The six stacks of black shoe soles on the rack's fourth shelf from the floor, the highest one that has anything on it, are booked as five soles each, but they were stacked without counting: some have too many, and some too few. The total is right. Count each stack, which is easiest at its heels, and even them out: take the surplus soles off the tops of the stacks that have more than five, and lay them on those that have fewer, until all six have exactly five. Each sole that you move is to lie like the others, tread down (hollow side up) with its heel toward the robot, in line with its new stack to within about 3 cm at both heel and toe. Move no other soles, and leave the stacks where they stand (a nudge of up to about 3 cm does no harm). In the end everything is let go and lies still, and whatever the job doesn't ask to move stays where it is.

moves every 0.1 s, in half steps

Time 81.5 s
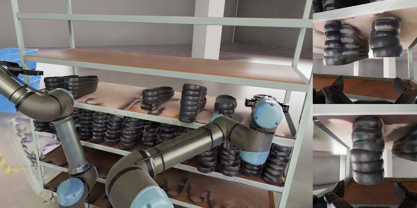C519 R612572473541517590409500542087 L344568573560523577421500561088

R502504499
hold
hold
hold
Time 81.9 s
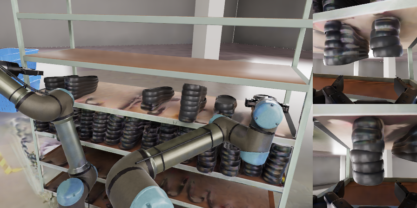C519 R612572473541517590409500542087 L344568573560523577421500561088

hold
R503502509
R506504521
R515508542
R520512558
R529514571
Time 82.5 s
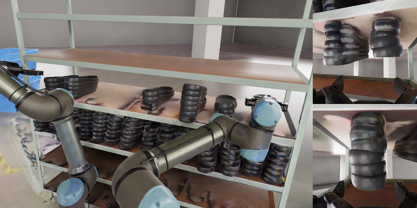C519 R615573480541517590409500542087 L344568573560523577421500561088

R532516576
R532516574
R529514569
R522512552
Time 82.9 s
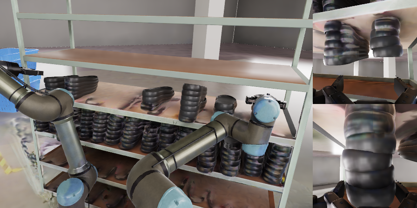C519 R621575493541517590409500542087 L344568573560523577421500561088

R517510541
R508506521
R503502509
hold
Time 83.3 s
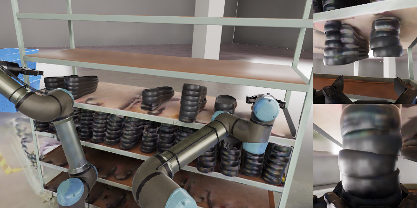C519 R622576497541517590409500542087 L344568573560523577421500561088

hold
hold
hold
R499500502500502500460
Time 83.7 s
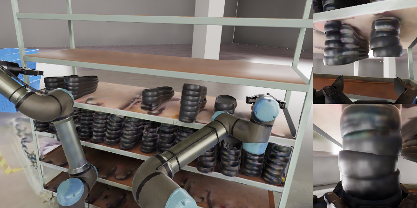C519 R622576497541517590409500542087 L344568573560523577421500561088

R499500502500502500460
R498498501500500500460
R498498499500500500460
R500498500500500500460
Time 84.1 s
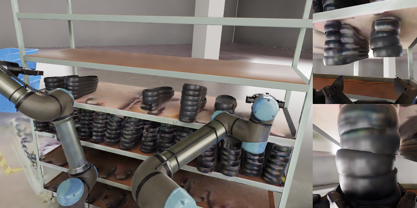C519 R622576497541517589409500542082 L344568573560523577421500561088

R504504499500502500460
hold
hold
hold
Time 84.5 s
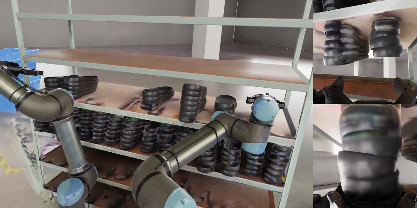C519 R622576497542517589409500542082 L344568573560523577421500561088

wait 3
R500492500505500497490
R500484500510500495490
R501472498517500491490
R501470498521500492490
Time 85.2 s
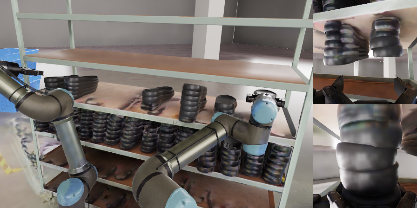C519 R622572497542509590409500542082 L344568573560523577421500561088

R495464496524500490490
R489462495524500488490
R470470503520498489490
R456480514517496493490
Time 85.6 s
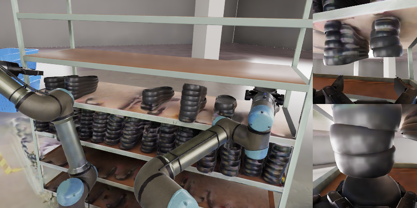C519 R619566497542493591409500542082 L344568573560523577421500561088

R429490529509494497490
R413490533505496497490
R398498541500494500490
R394500539498494501490
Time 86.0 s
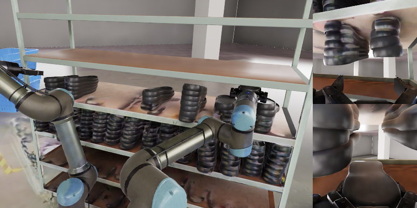C519 R603565503539491592408500539082 L344568573560523577421500561088

R397510538495494503490
R401518537493496502490
R422530531489496503490
R436536525486496504490
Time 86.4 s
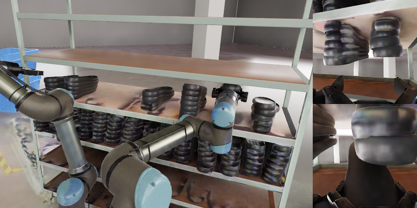C519 R587569509536496593407500536082 L344568573560523577421500561088

R462544514484498506490
R479546508486498506490
R495542503486500504490
R498540501488500505490
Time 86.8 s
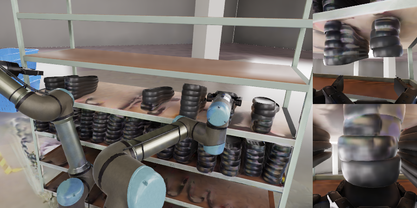C519 R583577511535506593406500535081 L344568573560523577421500561088

R500530500489500503490
R500522500493500502490
R500510500
hold
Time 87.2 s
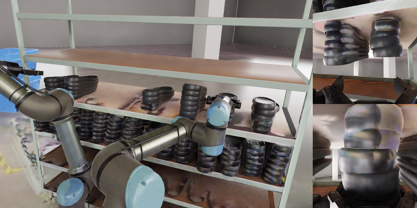C519 R583580511535510593406500535081 L344568573560523577421500561088

hold
hold
R500500500498500499514
R500500500498500499506
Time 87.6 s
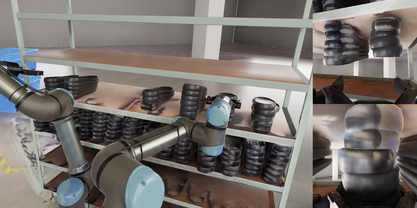C519 R583580511535510593406500535082 L344568573560523577421500561088

R494496486500500500506
R490492472
R481488446
R477486430498500501500
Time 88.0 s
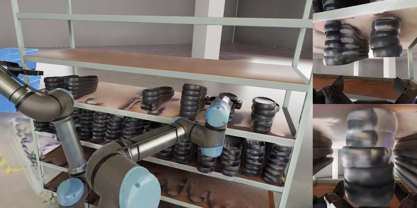C519 R580579505535510593406500535087 L344568573560523577421500561088

R459478427
R449476435
R430474454496500501500
R420474466
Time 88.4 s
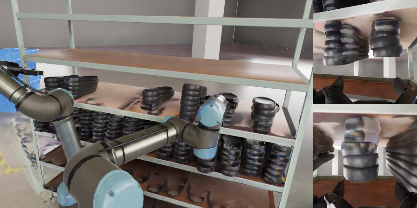C519 R570574494535512593406500535087 L344568573560523577421500561088

R410474488495498503500
R407476497495498503500
R407476512495498503500
R407478516495498503500
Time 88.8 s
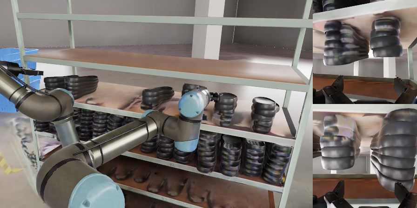C519 R553569494534515593406500534087 L344568573560523577421500561088

R417480519
R423484519495498503500
R441488516
R454492515
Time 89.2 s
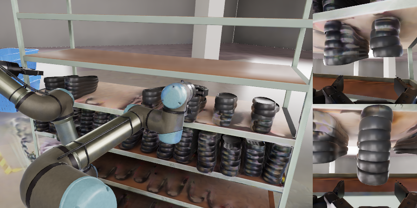C519 R540566497533517593406500533087 L344568573560523577421500561088

R477496508
R491500503
hold
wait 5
R503504511
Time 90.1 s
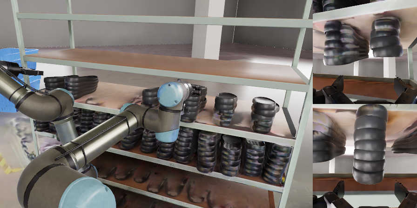C519 R538565497533517593406500533087 L344568573560523577421500561088

R506506523
R513508546
R517510561
R523514576
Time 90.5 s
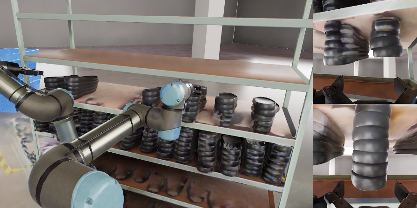C519 R541567505533517593406500533087 L344568573560523577421500561088

R524514580
R525512578
R523512576
R516510557
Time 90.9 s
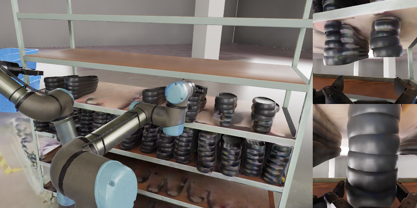C519 R545570519533517593406500533087 L344568573560523577421500561088

R513506541
R504502520
R502500509
hold
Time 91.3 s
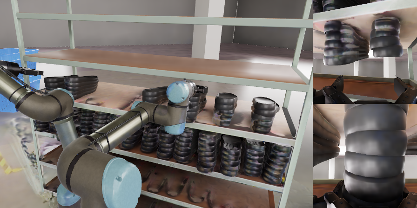C519 R547571522533517593406500533087 L344568573560523577421500561088

hold
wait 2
R499500502498500499460
R499500502498500499460
R499498502498500499460
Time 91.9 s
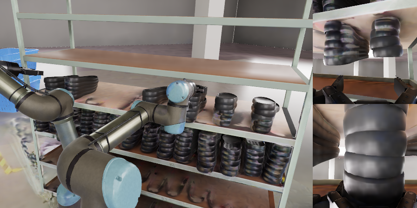C519 R547571523533518593406500533082 L344568573560523577421500561088

R500498500500500500460
R500498500500500500460
R500500500500500500460
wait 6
R500496500505500497490
